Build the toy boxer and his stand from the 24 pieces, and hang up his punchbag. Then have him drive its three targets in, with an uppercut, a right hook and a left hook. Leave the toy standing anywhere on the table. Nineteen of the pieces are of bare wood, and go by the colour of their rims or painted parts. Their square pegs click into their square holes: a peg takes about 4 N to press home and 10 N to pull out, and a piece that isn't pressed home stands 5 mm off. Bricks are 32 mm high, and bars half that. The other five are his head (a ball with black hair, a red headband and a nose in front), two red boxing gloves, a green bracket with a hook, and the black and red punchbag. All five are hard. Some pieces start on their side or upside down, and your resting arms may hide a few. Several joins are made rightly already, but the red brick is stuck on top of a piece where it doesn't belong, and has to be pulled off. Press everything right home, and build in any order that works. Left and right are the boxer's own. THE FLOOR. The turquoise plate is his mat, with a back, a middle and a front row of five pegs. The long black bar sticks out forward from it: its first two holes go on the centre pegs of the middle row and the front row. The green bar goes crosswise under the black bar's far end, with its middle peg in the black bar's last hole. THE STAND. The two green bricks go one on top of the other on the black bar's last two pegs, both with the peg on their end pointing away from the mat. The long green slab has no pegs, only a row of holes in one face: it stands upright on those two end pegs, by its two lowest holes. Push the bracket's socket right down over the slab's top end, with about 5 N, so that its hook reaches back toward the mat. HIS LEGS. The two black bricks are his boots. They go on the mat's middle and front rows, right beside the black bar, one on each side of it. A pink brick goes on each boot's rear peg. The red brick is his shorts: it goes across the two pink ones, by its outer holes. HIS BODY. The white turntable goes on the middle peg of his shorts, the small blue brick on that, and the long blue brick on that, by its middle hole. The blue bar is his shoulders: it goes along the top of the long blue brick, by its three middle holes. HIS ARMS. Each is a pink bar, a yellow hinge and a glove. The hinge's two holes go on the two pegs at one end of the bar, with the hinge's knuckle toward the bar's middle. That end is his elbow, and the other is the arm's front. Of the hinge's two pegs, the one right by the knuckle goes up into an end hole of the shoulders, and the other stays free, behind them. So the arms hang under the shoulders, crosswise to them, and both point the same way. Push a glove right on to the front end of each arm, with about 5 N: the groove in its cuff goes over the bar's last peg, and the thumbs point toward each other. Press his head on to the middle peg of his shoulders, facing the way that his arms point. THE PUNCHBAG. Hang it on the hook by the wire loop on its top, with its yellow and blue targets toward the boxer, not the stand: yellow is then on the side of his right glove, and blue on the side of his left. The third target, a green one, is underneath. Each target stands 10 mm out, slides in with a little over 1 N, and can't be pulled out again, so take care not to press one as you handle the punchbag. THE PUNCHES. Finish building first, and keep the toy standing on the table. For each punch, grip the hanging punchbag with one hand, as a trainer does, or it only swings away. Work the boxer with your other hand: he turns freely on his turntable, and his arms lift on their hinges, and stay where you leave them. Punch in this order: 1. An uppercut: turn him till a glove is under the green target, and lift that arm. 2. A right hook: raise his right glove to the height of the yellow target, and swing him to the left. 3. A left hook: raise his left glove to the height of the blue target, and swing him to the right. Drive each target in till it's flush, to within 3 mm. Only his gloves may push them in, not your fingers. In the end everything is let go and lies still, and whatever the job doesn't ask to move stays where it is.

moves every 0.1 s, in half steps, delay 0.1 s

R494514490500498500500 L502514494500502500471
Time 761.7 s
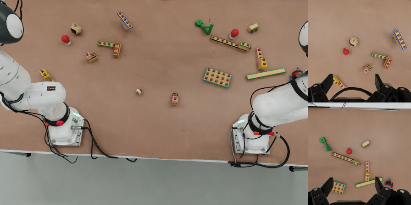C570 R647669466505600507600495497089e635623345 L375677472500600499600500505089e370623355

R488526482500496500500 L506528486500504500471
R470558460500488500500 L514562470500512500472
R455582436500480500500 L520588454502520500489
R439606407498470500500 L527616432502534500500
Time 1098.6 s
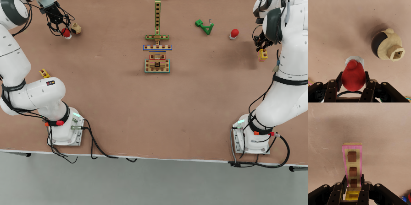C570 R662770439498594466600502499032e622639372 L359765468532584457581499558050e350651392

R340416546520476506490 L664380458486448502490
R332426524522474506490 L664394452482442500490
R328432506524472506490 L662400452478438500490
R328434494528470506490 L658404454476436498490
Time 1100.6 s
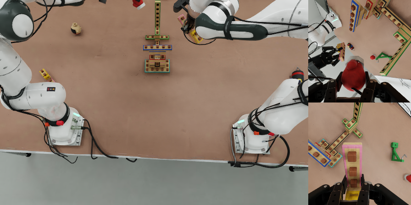C570 R542712428497596526572484567032e628619329 L483694459589543483480570568050e377628366

R432490529506498494490 L648456462466474494490
R452496524504498496490 L616486463476480494490
R462498520 L588512467482484496490
R470500516 L552526477486488498490
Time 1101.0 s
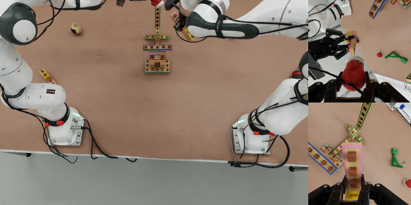C570 R535710430498596528571482568032e623620331 L505687453591538486476579557050e382628365

R474500514 L528528486488490500490
R474502512 L512522490492492500490
R476504512 L506516492494492502490
R476504512 L504510492494492502490
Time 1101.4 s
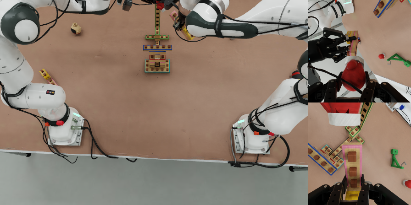C570 R534710430498596529571481568032e622620332 L510690450592536486477581554050e384629367

R476504512 L502508494496492502490
R478504510 L502506494496492502490
R484504510 L500506494496492502490
R492502508 L500506494496492502490
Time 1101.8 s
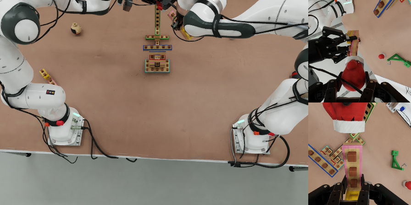C570 R532710431498596529570481568032e620621333 L511690450592536486476581554050e384629367

R500500504 L500506494496492502490
R504498500 L498508492496494502490
R506496498 L496508490496496502490
R506496498 L492504492
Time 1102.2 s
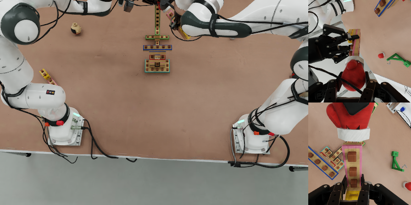C570 R530711432499596529570480568032e618621334 L512691450592536487475582552050e384629367

R506496498 L490500496
R504496496 L490496498
R504496494 L492494498
R502496494 L496494498
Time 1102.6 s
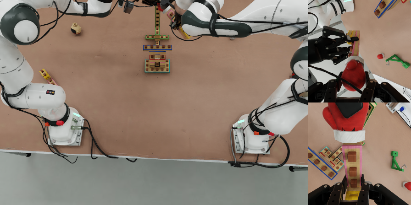C570 R531711432499596529571480568032e618621334 L511692450592537488474582551050e384628366

R504496494 L498496496
R504498496
R504498496
R504500496
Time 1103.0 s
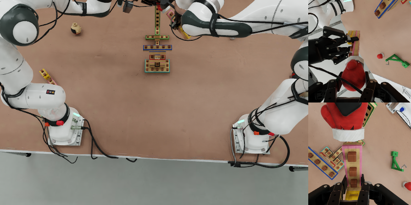C570 R531710432499596529571480568032e619621334 L511691450592537488474582551050e384628365

R504502496
R504504496
R502504498
hold
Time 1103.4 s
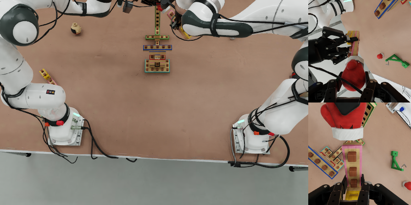C570 R531710432499596529571480568032e619621333 L511691450592537488474582551050e384628365

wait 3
L502500500
L504500500500500498490
L506498498502498496490
L510498498504498494490
L510500496506498494490
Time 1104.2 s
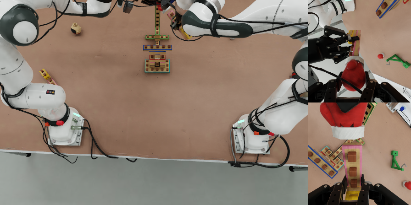C570 R531710431499596529571480568032e619621333 L511690449593536488475582551050e384628365

L508504496506496496490
L506508498506496498490
L502508500506496500490
L500508502506498502490
